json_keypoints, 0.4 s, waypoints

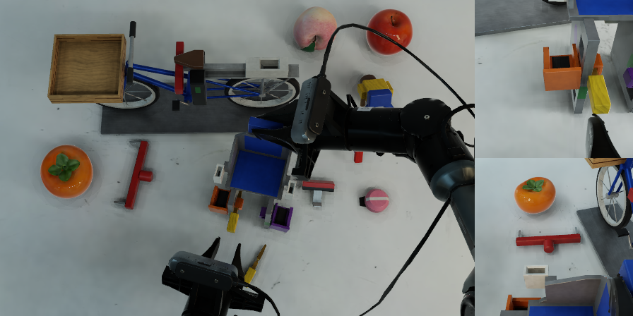R 418 -38 180, 19 87 -45, 98 -22 0, 14. L 262 12 77, 85 -23 -47, -25 -97 2, 25. Camera 96 -8 934, 34 1 -94, 2 -100 0
{"right": {"points": [394.3, -142.7, 233.7, 401.0, -34.5, 179.7, 434.1, -41.8, 179.7]}, "left": {"points": [159.9, 38.9, 133.2, 256.8, -10.0, 77.5, 267.9, 33.2, 76.7]}}

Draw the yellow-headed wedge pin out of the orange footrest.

{"right": {"points": [395.3, -143.8, 232.1, 411.0, -37.5, 177.9, 430.4, -42.2, 177.9]}, "left": {"points": [185.3, 35.5, 126.1, 283.1, -12.3, 70.7, 293.7, 32.4, 69.9]}}
